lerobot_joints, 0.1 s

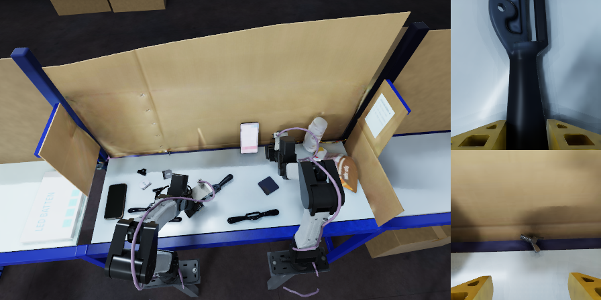R joints 0 105 46 25 -1 -1, 464 -231 53, 83 1 -56, 1 -100 0, 50. L joints -13 77 28 -14 16 42, 254 124 16, 36 -36 -86, -83 -54 -12, 25. Camera -158 28 970, 57 -3 -82, -8 -100 -2
{"right_j1.pos": -0.3, "right_j2.pos": 105.4, "right_j3.pos": 46.2, "right_j4.pos": 24.8, "right_j5.pos": -0.6, "right_j6.pos": -0.7, "right_grip.pos": 53, "left_j1.pos": -13.3, "left_j2.pos": 77.3, "left_j3.pos": 28.1, "left_j4.pos": -14.2, "left_j5.pos": 15.7, "left_j6.pos": 41.7, "left_grip.pos": 27}

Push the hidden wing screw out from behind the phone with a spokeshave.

{"right_j1.pos": -0.5, "right_j2.pos": 104.4, "right_j3.pos": 45.9, "right_j4.pos": 25.4, "right_j5.pos": -0.3, "right_j6.pos": -0.3, "right_grip.pos": 53, "left_j1.pos": -13.1, "left_j2.pos": 76.2, "left_j3.pos": 26.7, "left_j4.pos": -14.3, "left_j5.pos": 16.4, "left_j6.pos": 41.4, "left_grip.pos": 0}
